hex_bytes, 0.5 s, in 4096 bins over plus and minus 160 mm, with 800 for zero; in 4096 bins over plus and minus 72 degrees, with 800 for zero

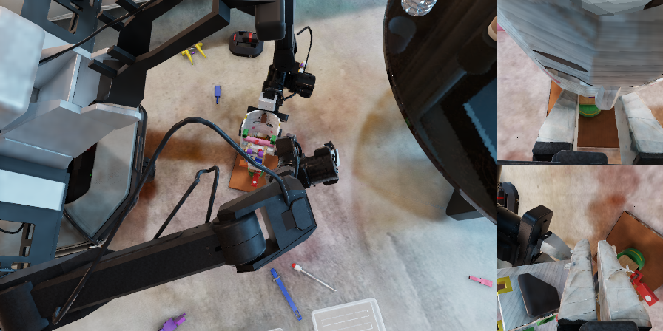R 109 786 319, 18 73 66, 22 62 -75, 4. L 33 839 369, -23 37 -90, -97 -1 24, 31. Camera 987, 0 94 33, 100 0 0

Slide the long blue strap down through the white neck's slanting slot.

800800800800800800F8F7F480C66680080A804B59
